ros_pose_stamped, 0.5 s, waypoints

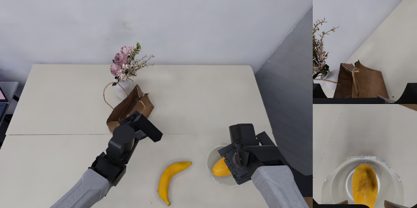R 244 -264 86, 14 -33 -93, -92 -39 0, 68. L 412 72 139, 88 -32 -35, -47 -67 -57, 47. Camera 150 -1 751, 47 0 -88, -1 -100 0
right_pose: {position: {x: 0.2436, y: -0.2635, z: 0.0864}, orientation: {x: 0.820, y: -0.542, z: 0.152, w: 0.103}}
right_gripper: {position: 0.0676}
left_pose: {position: {x: 0.4120, y: 0.0721, z: 0.1394}, orientation: {x: -0.718, y: 0.398, z: -0.564, w: 0.087}}
left_gripper: {position: 0.0472}

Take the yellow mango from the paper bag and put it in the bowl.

right_pose: {position: {x: 0.2536, y: -0.2636, z: 0.1544}, orientation: {x: 0.817, y: -0.545, z: 0.166, w: 0.090}}
left_pose: {position: {x: 0.3522, y: 0.0926, z: 0.1794}, orientation: {x: -0.707, y: 0.388, z: -0.584, w: 0.091}}
left_gripper: {position: 0.0453}
